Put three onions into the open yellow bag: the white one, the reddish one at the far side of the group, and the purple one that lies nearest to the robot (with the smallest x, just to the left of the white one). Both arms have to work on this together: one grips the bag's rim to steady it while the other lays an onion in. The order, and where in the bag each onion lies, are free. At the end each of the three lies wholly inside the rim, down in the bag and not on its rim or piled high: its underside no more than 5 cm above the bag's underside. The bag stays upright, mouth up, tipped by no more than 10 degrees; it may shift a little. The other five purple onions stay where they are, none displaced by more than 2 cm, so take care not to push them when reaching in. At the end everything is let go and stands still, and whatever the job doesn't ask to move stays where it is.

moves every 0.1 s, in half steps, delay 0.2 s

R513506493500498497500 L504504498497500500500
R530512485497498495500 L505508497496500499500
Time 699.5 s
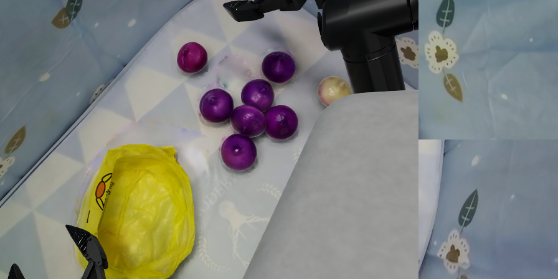C574 R509664376429559538549502587092e582656285 L427663258441526576579502561092e523638144

R547518479496496492500 L510510497494500498500e466488468
R554520477496496492500e563492494 L510508497494500498500e455484460
R560524473496496489500e570490492 L516512500491504498495
R566526471496494486500 L515514497490504500495
R563526468494494488500 L514514496490502500494e476488479
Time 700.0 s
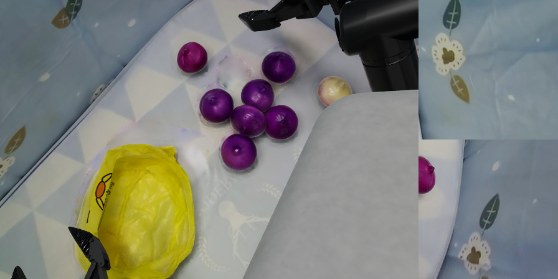C574 R518668371431563534546502589092e591655284 L428665257440530574579504561092e518636140

R565526470494496488500 L514514496491502498500e472488478
R563526468496494489500 L519520495487504500494
R565526470496494489500 L523526490483502502495
R566526471494496488500 L527526491482502501492
R565524470494494488500 L529526492482504501494
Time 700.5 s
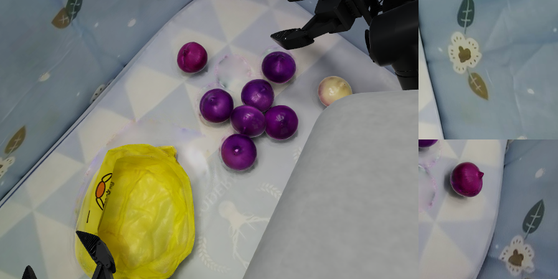C574 R533674363436572527541502591092e605652278 L431669255441538572580511560084e513634136

R563526468496494489500e556474471 L526524493482504504493e477492487
R565526470497496488500e555470469 L525526491482504506495
R569526471496496486500 L525524494482506506493
R565524470494494488500 L526526493483506505495
R566526468497494488500 L525522494485506509493
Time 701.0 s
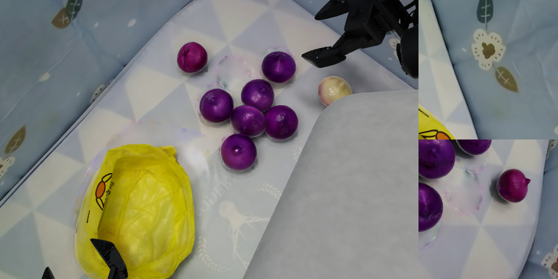C574 R549681356442579521536501593092e617647271 L437676252441548565580524555074e509632134

R566528468497496488500 L525524494485504509495
R566528465494496488500 L526528493484504508493
R566526468494494488500e540462468 L523524493485506509495
R566528468494496488500e542458470 L521522496487506510494
R565526473497496488500 L518522496488506508500
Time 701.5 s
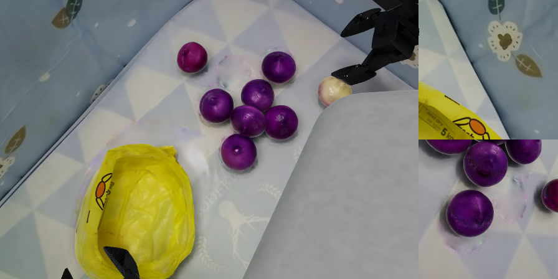C574 R565686348450585516530501595092e625640262 L442682249439552560579538548065e505632132

R542516479499498492500 L514514498493504505500
R535514482498500493500 L510510497493502505500
R532514485498496493500e521474489 L511512496493502505500
R534514486498498493500e525470491 L511512499495504506500
R523508490 L508508499496504505500
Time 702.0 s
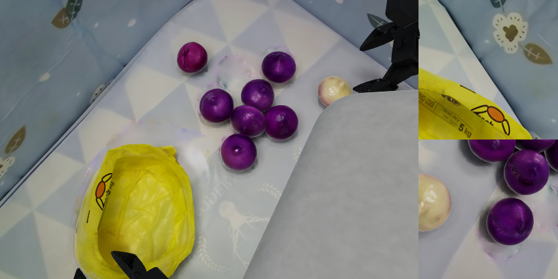C574 R576691342456589512527500596092e631633256 L445686248437552557578547542060e502632132

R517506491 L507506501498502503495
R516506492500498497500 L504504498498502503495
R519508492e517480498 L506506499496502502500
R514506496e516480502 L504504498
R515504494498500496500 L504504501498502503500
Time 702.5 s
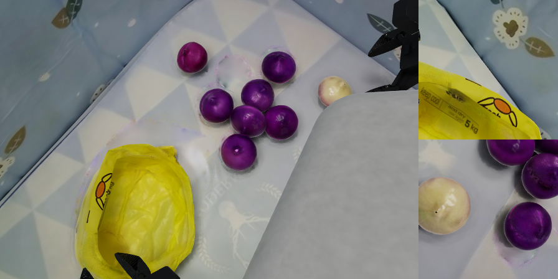C574 R581693340458590511526500597092e634629254 L446688247436552557577551539057e501631132

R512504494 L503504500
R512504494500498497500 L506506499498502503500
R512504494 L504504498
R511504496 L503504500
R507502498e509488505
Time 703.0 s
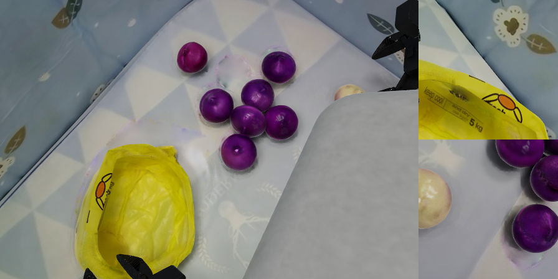C574 R584694339460591510525500597092e637626254 L447689247436552556576554537056e500632132

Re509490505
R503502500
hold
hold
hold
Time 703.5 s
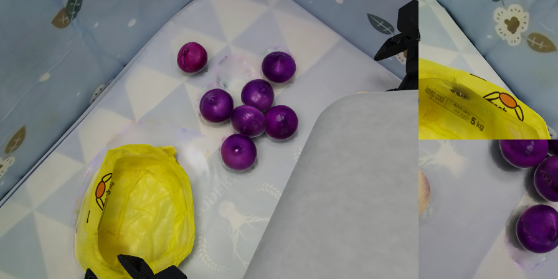C574 R585694338460591510525500597092e638624253 L447689247436552557576554536056e500632132

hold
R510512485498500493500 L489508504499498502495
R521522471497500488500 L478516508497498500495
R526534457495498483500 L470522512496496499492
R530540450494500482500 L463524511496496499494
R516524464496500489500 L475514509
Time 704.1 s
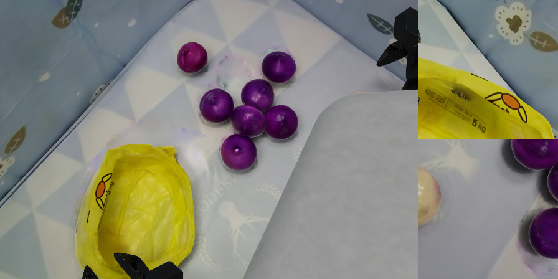C574 R588698335466594509525499597092e639622253 L445692248435553555575555536052e499634134

R500530484e508490509 L476514504497496500495
R495542493500498497500e506498518 L478518505
R496544489 L479516507
R497524495 L485508503
R496518499 L488508503498498499500
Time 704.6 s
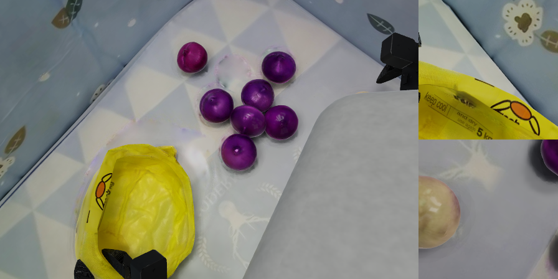C574 R590707329473596507525500597092e640620253 L439697250434554552575555536044e498639139

R495520503 L488512503
R493522502 L488512503
R493518502 L489510501
R496512502 L490506503500498500500
R497510500e504500514 L492506501
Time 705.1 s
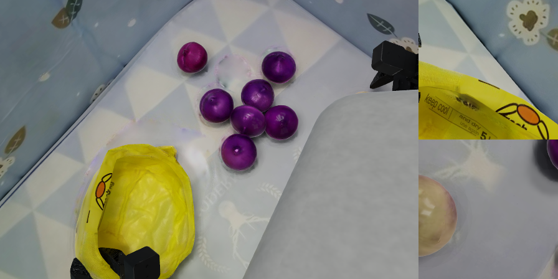C574 R589713329473596507524500597092e640622254 L436700250434555552575555536044e497640140

R497512500e504498514 L493506502
R500514497 L493508502498498499500
R498514499 L493508502
R497506500 L496504502
hold
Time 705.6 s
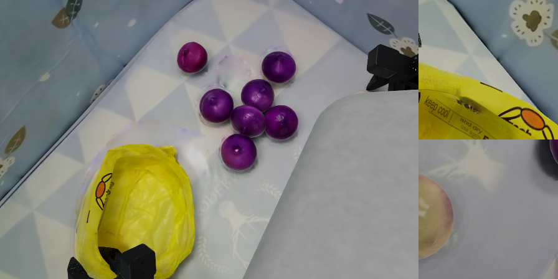C574 R588715329474596507524500597092e640622255 L435701251434555550575556537044e497641142

hold
hold
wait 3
R500500500498500499460 L500500500500500500460
R500500500498500499460 L498500499500500500460
R499500502500500500461 L498500499500500500467
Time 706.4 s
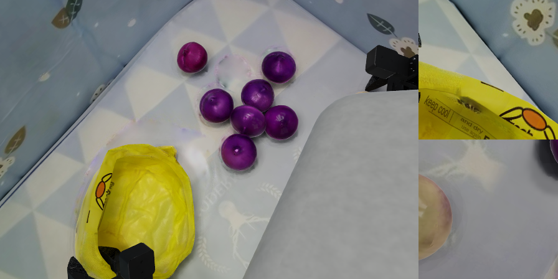C574 R588716329474596506525500597087e640622256 L434702251434556550575555537033e497642142

R497502500500500500472 L500500500500500500486
R497500500500500500472 L503502500500500500495
R498500499500500500472 L501502498500500500495
L501502498500500500495
hold
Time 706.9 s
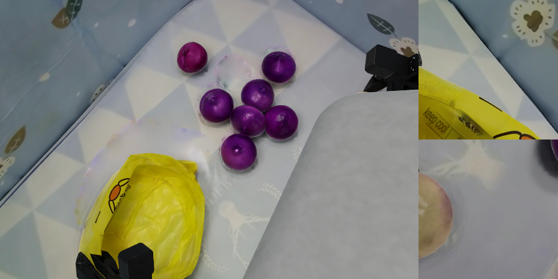C574 R588716329474596507524500597076e640622255 L434702251434556550575555537006e496642143

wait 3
R498484499501498506490 L498500503
R498466499503498510490 L494500508
R506450502503498512490 L489500514
R506440502503494515490 L488500518
R506432502505494517490 L487500520
R503434500504496514490 L488500518
R503444500503496512490e512464484 L489498514
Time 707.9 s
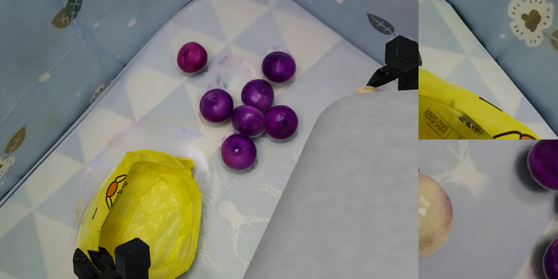C574 R586705329462592507520501598076e641618250 L432702253434556550574555537006e495643144

R503460500503496510490e515466494 L494498511
R502472497502496504490 L497500508
R491476493501496506490 L497500508
R486478492501496506490 L496500505
R491482495501498506490e512476502 L498500506
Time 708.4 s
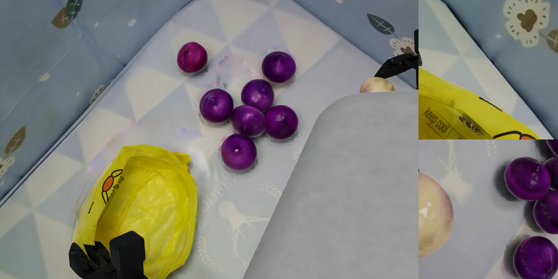C574 R585694328452588507516500599076e642612246 L430702256434556550574555537006e494645147

R492486497501498506490e513472506 L498500506
R499490494 L498498506
R498490496500498500490
R494488498500496503490 L499500504
R494488495 L499500504
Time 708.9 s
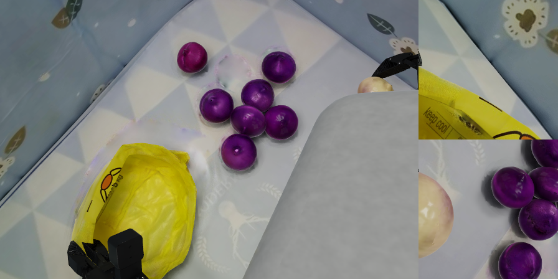C574 R582690327449586507514500599076e644608246 L430701256434555550574555537006e494646148

R498492496500500503490e511476506
R500494497e512476507
R507500498
R504500501
hold
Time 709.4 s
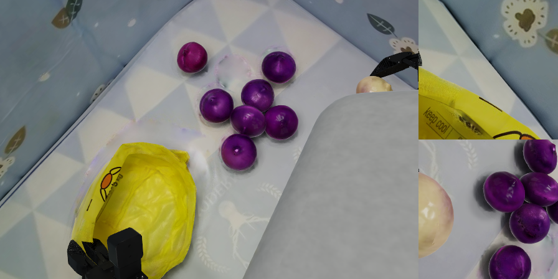C574 R580688326446584506512500599076e645605246 L430701257434556550575555537006e493646148

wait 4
R489498494500498500490
R480498489
R468494482499494502490
R461494479500492503490e507488511
R447492473500490503490e508490512
R437492463499490504490
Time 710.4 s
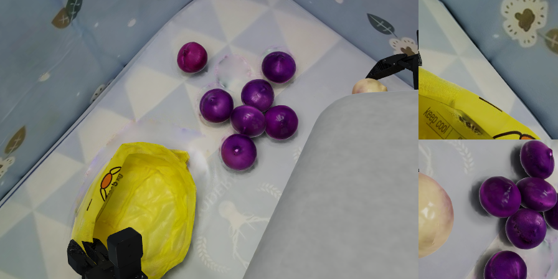C574 R577687324446584505510500599076e645605247 L429701257434556550575555537006e493646148

R430490465499490507490
R430492465499490507490
R429492467501488508490
R429492464501488511490
R430494465500490510490
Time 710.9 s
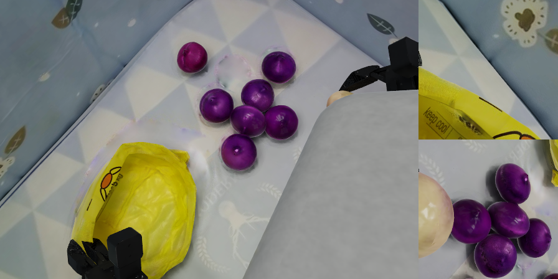C574 R562686316443582500502501600076e646605250 L429701257434556550575555537006e493646148

R429494464500490510490
R428492466501490508490
R430492463499490507490
R427490463500488510490
R429490464498488509490
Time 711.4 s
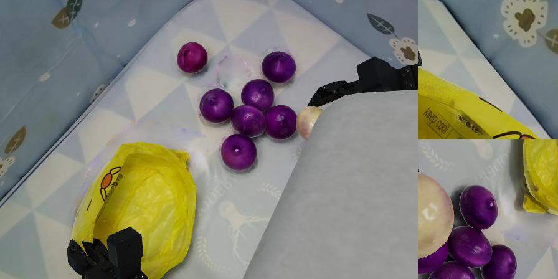C574 R544685307437578495493501600076e646611257 L429701257434556550575555537006e493646148

R429492464499490507490
R426488464501490508490
R427488463499488507490
R428488466501488506490
R426488464501488506490
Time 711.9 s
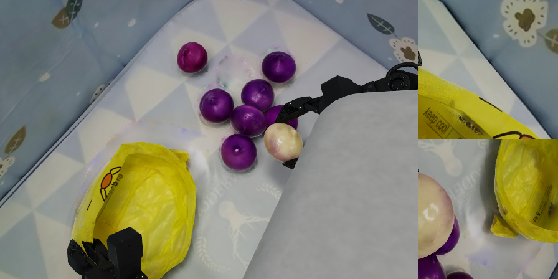C574 R529684299434575489486502599076e643619266 L429701257434556550575555537006e493646148

R427488463499488507490
R426486464501488506490
R428488466501490506490
R423484465501488506490e432560543
R429488464500488503490
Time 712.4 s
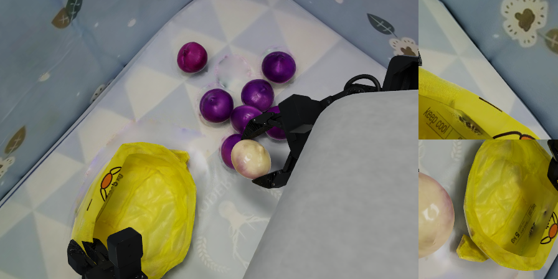C574 R513684291434573483477502597076e633632281 L429701257434556550575555537006e493646148

R425486463499488504490
R428488466500490503490
R426488467503490502490
R426486464503488502490
R428486466500488503490
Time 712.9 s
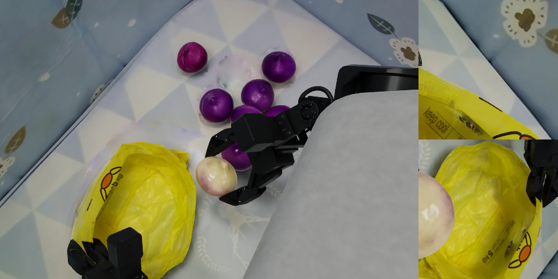C574 R495683281436573477468502595076e612645292 L429701257434556550575555537006e493646148

R426488467500490503490
R428490466502490501490
R429490464502488501490
R432498467503490500490
R435508466501490498490
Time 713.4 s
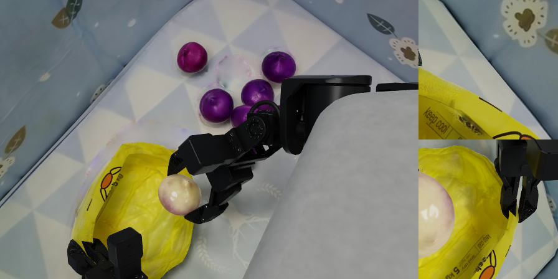C574 R480682274439574472461502592076e591651298 L429701257434556550575555537006e493646148

R436520468501490498490
R441532471502492497490
R453544476501494496490
R459552478501494496490
R468560482504496495490
